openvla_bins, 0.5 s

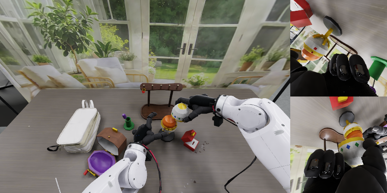R 176 77 571, -61 66 43, 19 65 -74, 68, tips -42 -104 210, -27 -191 207, -10 -118 108, 4 -115 107, 15 -113 96. L 67 161 611, 90 0 43, -33 -64 69, 91, tips -64 103 195, -45 215 193, -8 128 111, 4 125 96, 20 119 86. Camera 616, 0 -73 -68

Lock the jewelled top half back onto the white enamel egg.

105 130 124 131 113 116 66 128 128 128 128 128 128 128 128 128 128 128 128 128 128 128 128 128 128 128 128 128 254 128 128 128 128 128 128 128 128 128 128 128 128 128 128 128
